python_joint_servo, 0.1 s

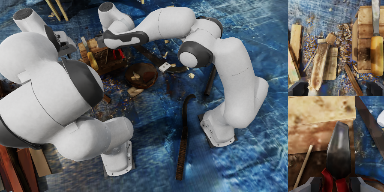R joints 37 45 5 -75 -7 122 85, 573 178 188, 6 0 -100, 8 -100 1, 34. L joints 10 -9 10 -136 1 131 53, 461 468 297, 6 1 -100, 18 -98 0, 75. Camera -132 171 970, 39 -9 -92, -25 -97 0
right.servo_j([0.653, 0.779, 0.091, -1.311, -0.124, 2.128, 1.480])
right.gripper.move(0.034)
left.servo_j([0.168, -0.156, 0.169, -2.381, 0.018, 2.283, 0.925])
left.gripper.move(0.075)

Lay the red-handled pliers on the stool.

right.servo_j([0.658, 0.857, 0.089, -1.221, -0.123, 2.115, 1.481])
right.gripper.move(0.026)
left.gripper.move(0.078)
